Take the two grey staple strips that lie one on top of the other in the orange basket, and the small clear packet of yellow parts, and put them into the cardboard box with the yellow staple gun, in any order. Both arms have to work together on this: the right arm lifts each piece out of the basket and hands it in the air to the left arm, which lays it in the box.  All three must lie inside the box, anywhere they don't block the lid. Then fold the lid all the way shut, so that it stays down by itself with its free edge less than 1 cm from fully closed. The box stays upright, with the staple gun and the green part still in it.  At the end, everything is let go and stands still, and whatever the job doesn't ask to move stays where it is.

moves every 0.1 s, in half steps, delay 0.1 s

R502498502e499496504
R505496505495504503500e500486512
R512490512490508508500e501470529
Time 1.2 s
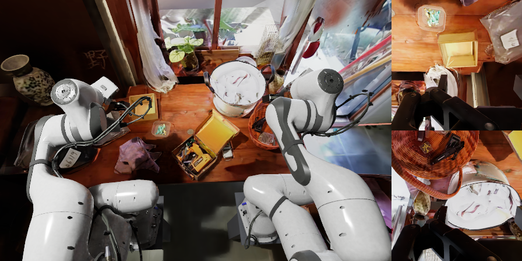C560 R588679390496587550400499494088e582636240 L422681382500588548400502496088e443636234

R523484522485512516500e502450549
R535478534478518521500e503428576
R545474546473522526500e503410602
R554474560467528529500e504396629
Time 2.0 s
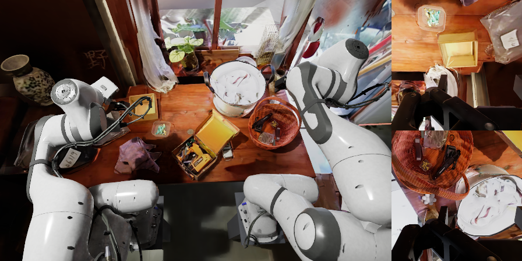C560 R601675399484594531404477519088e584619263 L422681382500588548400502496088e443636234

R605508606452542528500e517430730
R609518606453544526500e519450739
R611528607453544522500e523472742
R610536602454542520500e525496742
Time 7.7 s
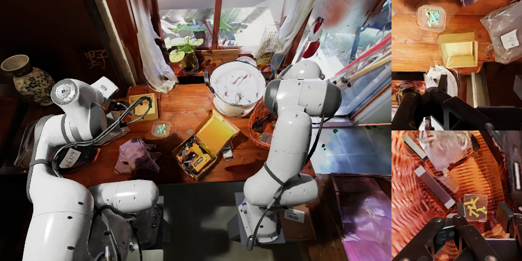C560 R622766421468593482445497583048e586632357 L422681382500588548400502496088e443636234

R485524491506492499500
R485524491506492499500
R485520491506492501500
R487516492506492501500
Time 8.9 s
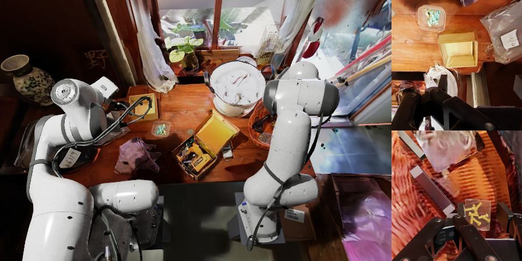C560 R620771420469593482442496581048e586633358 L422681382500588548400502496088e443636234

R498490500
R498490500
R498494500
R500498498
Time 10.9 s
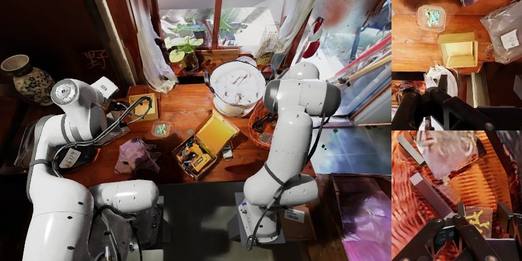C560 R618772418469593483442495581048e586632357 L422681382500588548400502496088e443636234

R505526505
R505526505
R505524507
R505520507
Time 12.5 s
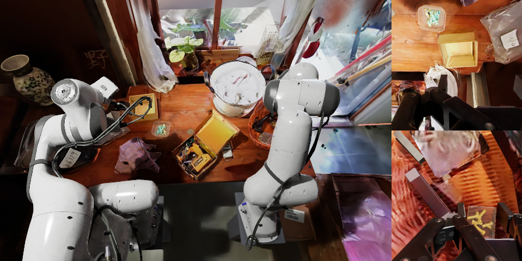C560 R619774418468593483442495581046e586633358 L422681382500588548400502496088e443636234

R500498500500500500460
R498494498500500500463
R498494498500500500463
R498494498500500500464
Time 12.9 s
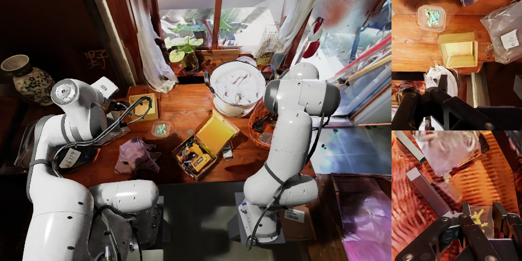C560 R619774418468593484442495582036e586633358 L422681382500588548400502496088e443636234

R498494498
R498494498
R498494498
R498494498
R498494498
R498494498
R498496498
R498496498
R498496498
R498496498
R498496498
R498496498
R498496498
R501496496
R501496496
R501498496
R500498498
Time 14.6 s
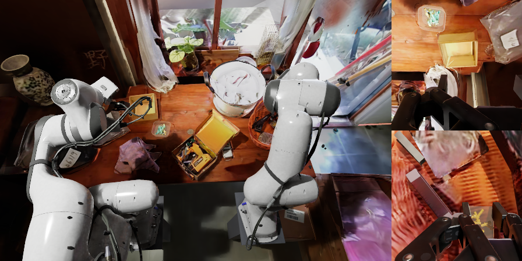C560 R619773418468593484442494581036e586632358 L422681382500588548400502496088e443636234

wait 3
R502496500
R504492501
R510476504
R515460507
R523436510
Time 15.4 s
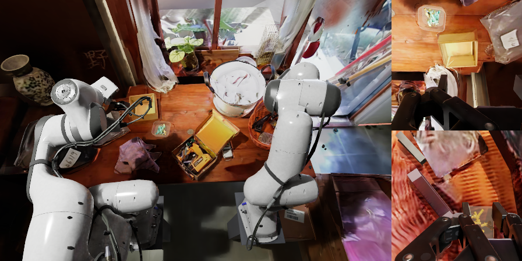C560 R619771419468594485443494582036e586631356 L422681382500588548400502496088e443636234

R528416513
R526424513
R528418515
R530416515494500499490
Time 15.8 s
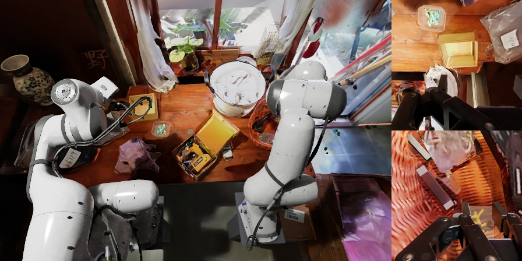C560 R623760420467593486442492581036e587628352 L422681382500588548400502496088e443636234

R532416516494500497490
R534410516494500497490
R534408516494502497490
R534408514492502497490
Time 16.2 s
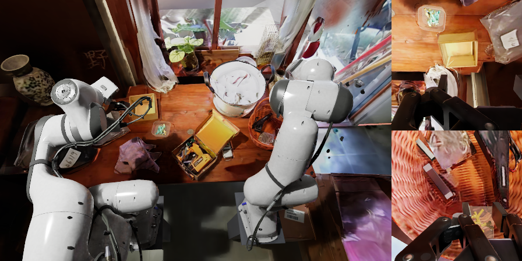C560 R626748422467593486442491581036e588624348 L422681382500588548400502496088e443636234

R532406512492502497490
R529404509492502497490
R527404509492502497490
R523402506494502497490 L504500501500500498500
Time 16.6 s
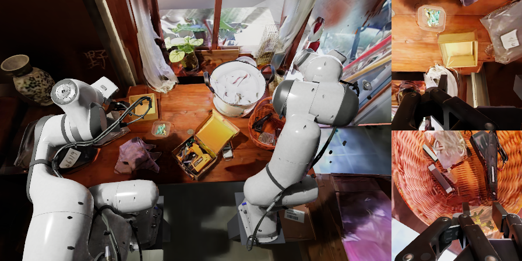C560 R629734424467593486442492581036e589622344 L422681382500588548400502496088e443635234

R522400504495502495490 L508502499499502496500
R522400502495502495490 L510502500499502492500
R517398497493502495490 L520504501498504486481
R515398495492502497490 L532506502498506479481
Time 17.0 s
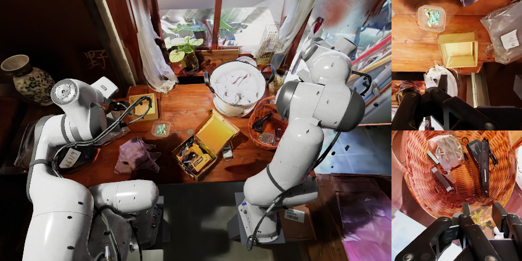C560 R631720424466593486442491581036e589619340 L422682382501588548400503496086e442635234

R514404492492502497490 L538508501496508475483
R503408482492504499490 L549510500495510471493
R493412470492504501490 L555510499494512466500
R489426468492504501490 L553506499494512466500
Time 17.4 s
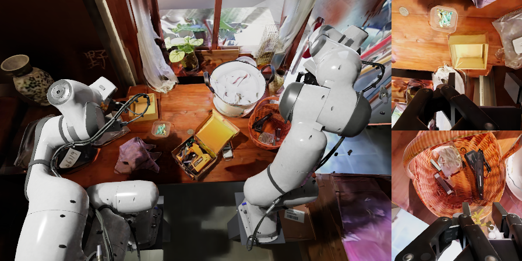C560 R630706422464592485442491581036e590617335 L427683383512588546401515497069e438635234

R477434457489506502490 L553506499494514466500
R465442447489506506490 L553504499494514464500
R457452444489506506490 L553502501494514466500
R441462441488506508490 L553500501494514464500
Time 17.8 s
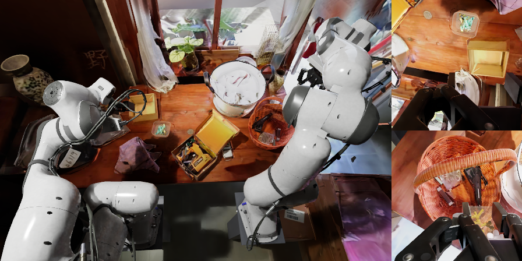C560 R625697415460590483444490582036e590614328 L433686383528586544405530501069e432634235

R431470439488508510490 L555500501494514464500
R427474443488508512490 L553500501494514466500
R420480447490508512490 L553500501494514466500
R413484452489510514490 L553498501494512466500
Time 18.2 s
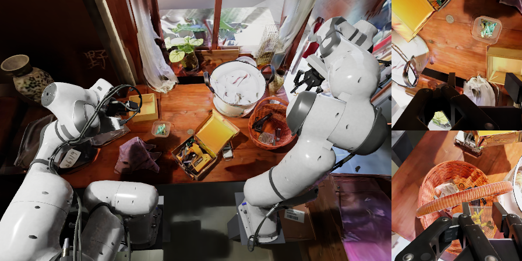C560 R616693407453586480446489584036e590612320 L440687383542581540411545504069e426633238

R406488457489510516490 L551498501494512464500
R399488462489512518490 L551500501494512464500
R399488464491512519490 L551500501496514465500
R398488466491512519490 L553502501496514465500
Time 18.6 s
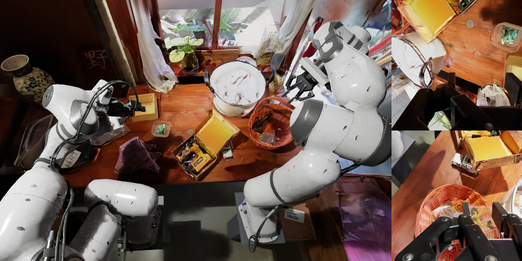C560 R602692401445580478449488585036e590610312 L446688383556574536419559506069e420632240

R398486466491514519490 L553502499496514465500
R398486466491514519490 L553502499496514465500
R400486466489514518490 L553502499496512465500
R402486467491514519490 L553502499496512465500
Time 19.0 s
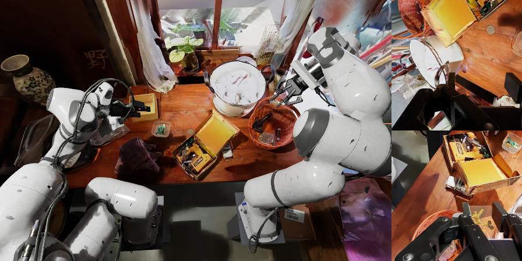C560 R590691396437574477453487587036e590609306 L452689383568566532428569507069e415631244

R402486469491514519490 L553502499496512465500
R404486469491514519490 L551502501496512467500e463488540
R403488475491514519490 L550502503496512465500e462486544
R402490479488516520490 L550502503496512465500
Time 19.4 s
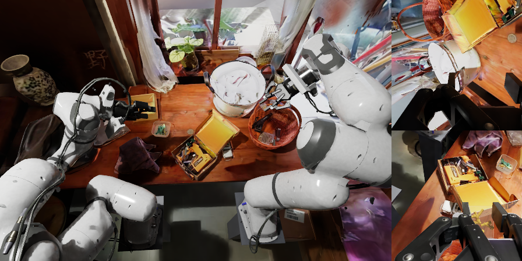C560 R574689389427564475457486589036e590609299 L460690383580554527443582508069e408630249

R407492486488516520490 L548504502496512467500
R406494492488518522490 L549504500496512465500
R405496498488518524490 L551502501496512465500
R411496501488518522490 L547500500498510465500
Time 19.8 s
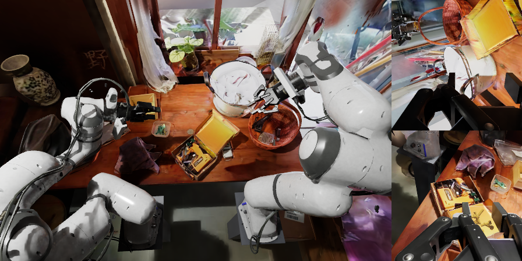C560 R561689386419554476463485592036e590609295 L465692383588543522455589508069e403629255

R410498505486518524490 L548500502498510465500
R408498506483518526490 L551500501496510463500
R415498510486516524490 L546500502498510465500
R413500511483516526490 L546502502498510465500e471486576
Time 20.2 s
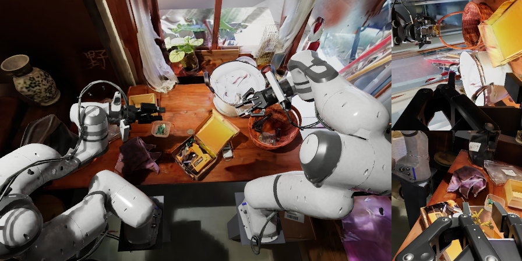C560 R545689384410538478471486595036e590609294 L473693383595526517473596507069e396628264

R410500513483518527490 L548502504498510465500e473486583
R416502516483516526490 L542502505498510467500
R416506516483516526490 L543502508497510469500
R414508517485516528490 L543500511498510467500
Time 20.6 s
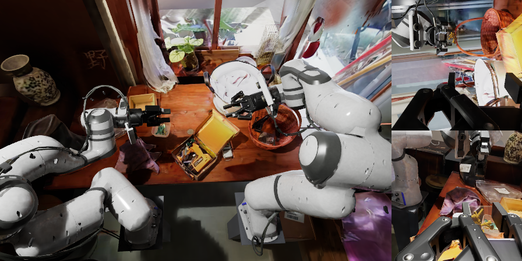C560 R532688383404522481479489597036e590609295 L480695382599510512489599505069e391628274

R417510520487514526490 L538498513497508469500
R415512520487514526490 L540498515498508467500
R411514521487514528490 L540498515498508467500
R417514522487514526490 L538498515499508469500
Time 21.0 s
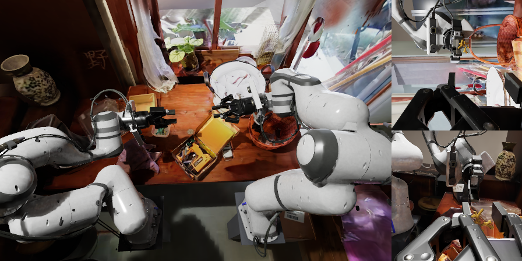C560 R519687382401505486486493599036e589609299 L486695382600495508505600503069e387628286

R415516522487514526490 L542496515499506471500
R419516520489512527490 L546494516498506475500
R440512520493510519490 L536490514499504480500e488514569
R454510520493506515490 L538486515501502484500
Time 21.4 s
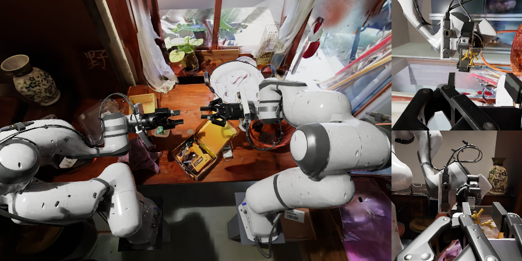C560 R507688382401491492492498600036e586609304 L493697383599484505516599500069e384631298

R464506522494506513490 L538480515502500488500
R475502524496506511490 L528482513504498490500
R484502522499504508490 L530482513503498492500
R492504521 L530484513503498494500
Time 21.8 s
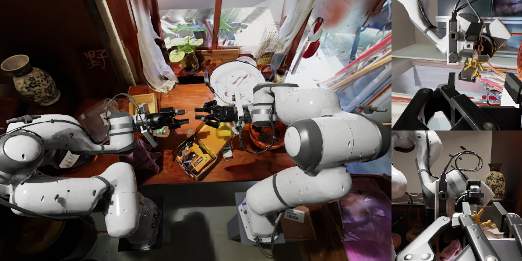C560 R503689382401486494494500600036e584609308 L497696383598481504519598500069e384631303

R495502519 L532484514
R495500519 L526488515
R497500520 L526488515
R497502518 L524488514
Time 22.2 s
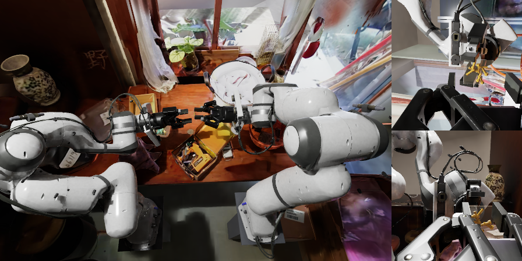C560 R502689383401485495495500600036e583609309 L500695383598480503520598500069e384631305

R497504516 L526488515
R500502514 L526488515
R500500510 L524488514
R501500506 L522488514
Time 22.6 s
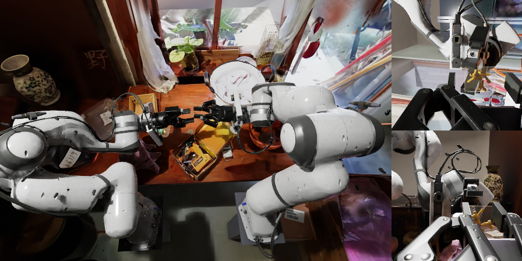C560 R502689384401485495495500600036e582609311 L503694383598480503520598500069e385631307

L518488513
L514490513
R501498496 L510490514
R501498496 L508490514
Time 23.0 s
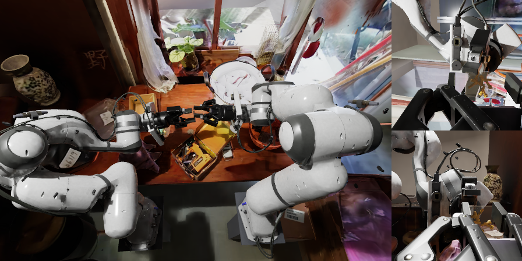C560 R502689385401485495495500600036e582609312 L504694383598480503520598500069e385631307

R501498496 L508490514
R501498496 L508492514
R501498496 L508492510
R501498496 L507494507
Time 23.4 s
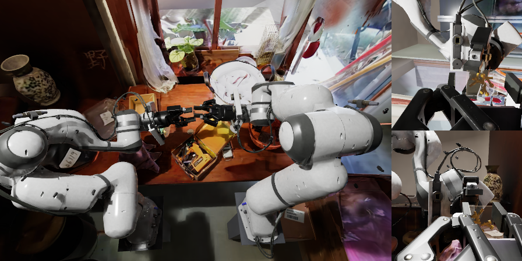C560 R502689385401485495495500600036e582609312 L505693384598479504521598501069e384631308

R501498496 L504496503
R501498496
R501498496
R501498496
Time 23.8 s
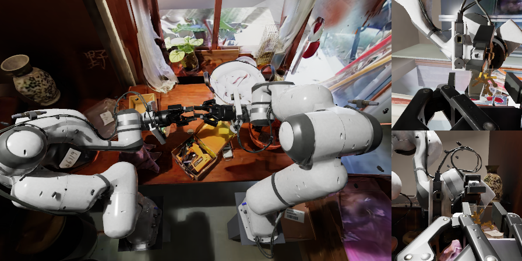C560 R502689385401485495495500600036e582609312 L506693385598479504521598501069e383632309

R501498496
R501498496
R501498496
R501498496
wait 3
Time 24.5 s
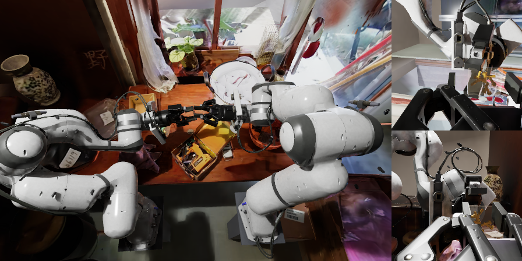C560 R502689385401484495495499600036e582609311 L506693385598479504521598501069e383632308

hold
hold
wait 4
L498502500500500500460
L498502498500500500460
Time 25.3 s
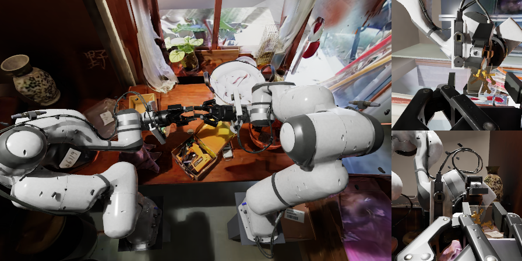C560 R502689384401484495495499600036e582609311 L505693385598479504521598501067e383632308

L500502498500500500460
L500502498500500500460
R502504502 L500496498500502500460
R502506502 L500494498500502498460
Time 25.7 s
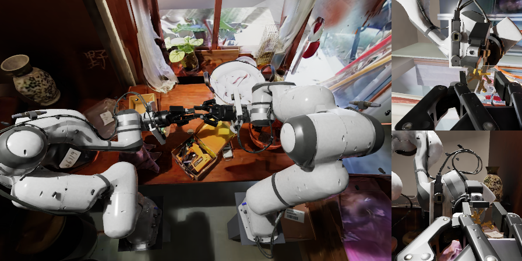C560 R502688384401484495495499600036e583609311 L505694385598480505520598501042e384632308

R500506502 L500494498500502498460
R500506502 L500494498500502498460
R500504502 L500494498
R500504502 L500494498
R500504502 L500494498
R500504502 L500494498
R500504502 L500494498
R500504502 L500494498
R502504502 L502494498
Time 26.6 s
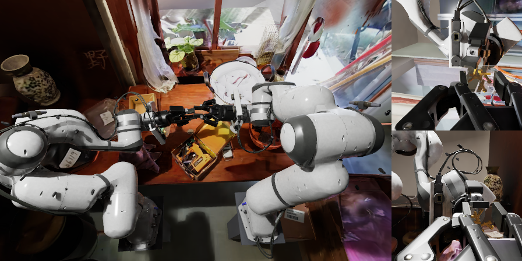C560 R502688384401484495495499600036e583609311 L505694385598479505521598501042e384632308

R502504502 L502494498
R502504502 L502494498
R502504502 L502494498
R502506502 L502494498
R502506502 L502494498
R502506502498500498518 L502496498
R502506502498500498518 L502496498
